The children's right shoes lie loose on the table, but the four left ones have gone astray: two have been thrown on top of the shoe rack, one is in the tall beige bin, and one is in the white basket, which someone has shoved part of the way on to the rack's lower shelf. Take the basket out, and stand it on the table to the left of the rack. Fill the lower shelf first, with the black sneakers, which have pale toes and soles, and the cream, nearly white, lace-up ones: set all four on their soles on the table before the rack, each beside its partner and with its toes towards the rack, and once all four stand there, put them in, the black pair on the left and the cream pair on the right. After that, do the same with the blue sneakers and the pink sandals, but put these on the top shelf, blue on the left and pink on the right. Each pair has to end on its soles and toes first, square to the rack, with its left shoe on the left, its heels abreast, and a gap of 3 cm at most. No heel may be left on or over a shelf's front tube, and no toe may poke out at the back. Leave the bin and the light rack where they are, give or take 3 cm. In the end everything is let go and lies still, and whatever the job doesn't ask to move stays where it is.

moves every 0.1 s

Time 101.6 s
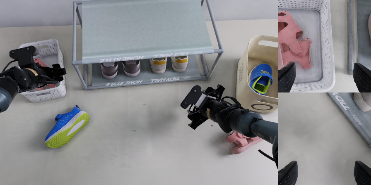C565 R549701336484583553558464573072 L423683356505583556598484515079

R510502478493488488500 L469510518484492502500
R510502476493487486500 L469512518483490503500
R511501473492485484500 L469513521482488504500
R512499470491485483500 L470514521481485505500
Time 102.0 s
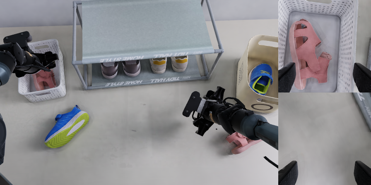C565 R552701330489588546541462583072 L413686365496591541596492527079

R513497469491484481500 L470513519481484506500
R514495468491483481500 L480510509486488504500
R515493469492483481500 L491507500491494503500
R515491469492483480500 L499505496495498501500
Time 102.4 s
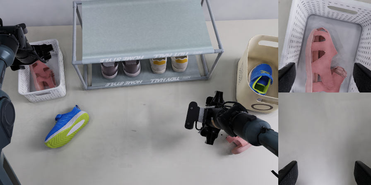C565 R555698321499593536518464592072 L407688370487595528592501539079

R516490469492484480500 L501504497
R517490469492484480500 L501503498
R518489470493484480500 L501503498
R520489471493484479500 L501502498
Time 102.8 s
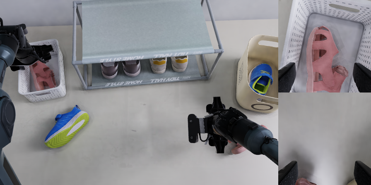C565 R559694313511595530495470595072 L407689369487595527592502539079

R522489472493485479500 L501502498
R525490473493485479500 L501501499
R527492475492485479500
R528494478493486480500
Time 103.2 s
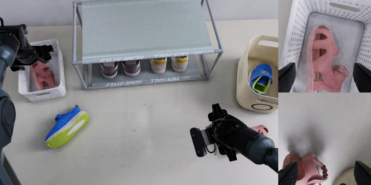C565 R564691306525593527473480594072 L407689369487596526592502539079

R526495482494487482500
R523496485495489484500
R517497489496493489500
R515497490497495490500
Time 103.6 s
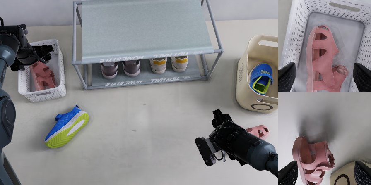C565 R569690303534591526461488591072 L407689369487596526592502539079

R514497490497495491500
R515497490497495491500
R515498491496495491500
R515498491497495491500
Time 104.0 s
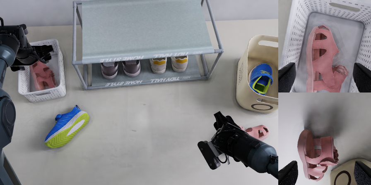C565 R572690301538589526456493589072 L407689369487596526592502539079

R515498491497495491500
R512498492497496492500
R510498493498498494500
R508498494498499496500
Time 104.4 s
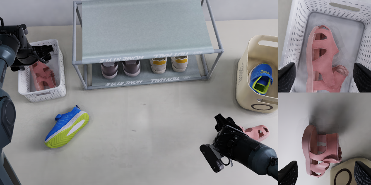C565 R574689300541588526452496588072 L407689369487596526592502539079

R507498495498500496500
R507498495498500496500
R506499495499500497500
R505499496
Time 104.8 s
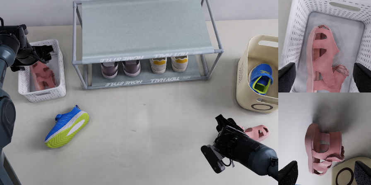C565 R575689299542587525452498588072 L407689369487596526592502539079

R503499497
R502499499
hold
hold
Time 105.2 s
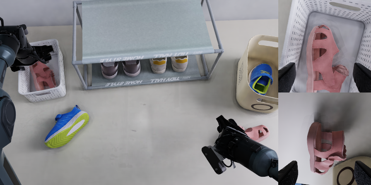C565 R575689299543587525452498588072 L407689369487596526592502539079

hold
L499514504501501500507
L498525507501501500507
L498530509
L498522507
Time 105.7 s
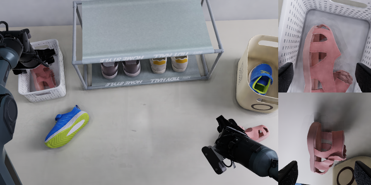C565 R575689299543587525452498588072 L406696370487596526592502539086

L498517507502502500500
L498514508503502500500
L498514508503502500500
L499514506
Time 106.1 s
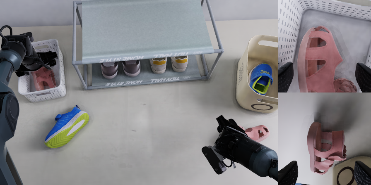C565 R575689299543587525452498588072 L406701371487595527593502538086

L499512505
L499510505
L499509505
L500509505
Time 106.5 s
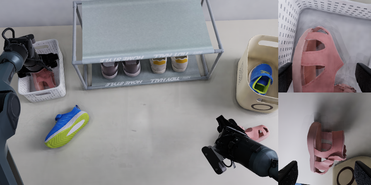C565 R575689299543587525452498588072 L406704372487595527593502537086

L500509505
L499506504
L499504503
L499503503
L499503503
L499503503
L499503503
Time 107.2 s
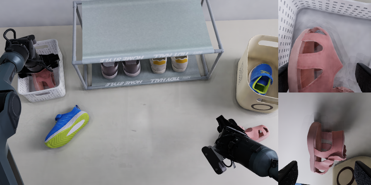C565 R575689299543587525452498588072 L406706372487595528593502537086

L499503502
L499503502
L499502501
L500502500
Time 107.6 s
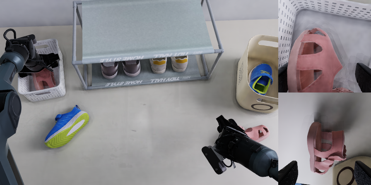C565 R575689299543587525452498588072 L406706373487595529593502536086

L500502499
L500502499
L499502499
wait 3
L500501499500500499460
L500501499500500499460
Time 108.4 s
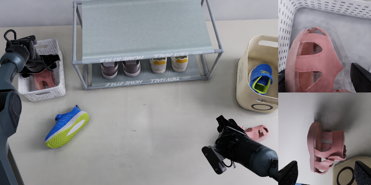C565 R575689299543587525452498588072 L406707373488595528593501537063

L499498499500500500460
L499495499500501501460
L499495499500501501460
L500500500500500500460
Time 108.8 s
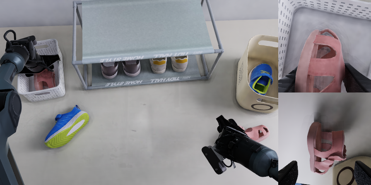C565 R575689299543587525452498588072 L406708373489595529593500537050

L500500500500500500460
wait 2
L500477501
L500454503500501500490
L500434504
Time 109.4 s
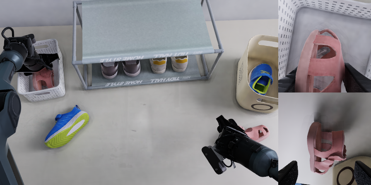C565 R575689299543587525452498588072 L406703372489596526593501537050

L500421505503501501490
L508426498505500500490
L516436488504499499490
L525457478505499498490
